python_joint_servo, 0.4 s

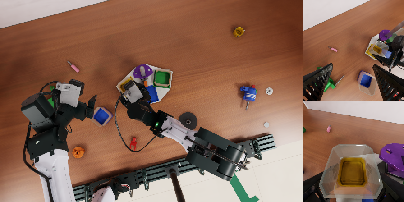R joints 49 120 55 31 23 15, 376 88 41, 80 32 -50, 37 -93 1, 64. L joints 9 88 67 -38 26 36, 380 239 175, 54 -36 -76, -56 -83 0, 93. Camera 263 22 888, 4 -1 -100, -26 -97 0
right.servo_j([0.863, 2.094, 0.961, 0.546, 0.404, 0.264])
right.gripper.move(0.064)
left.servo_j([0.162, 1.530, 1.168, -0.671, 0.446, 0.627])
left.gripper.move(0.093)

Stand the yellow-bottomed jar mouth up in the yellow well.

right.servo_j([0.862, 2.097, 0.950, 0.521, 0.401, 0.266])
right.gripper.move(0.077)
left.servo_j([0.235, 1.454, 1.068, -0.672, 0.424, 0.461])
left.gripper.move(0.094)
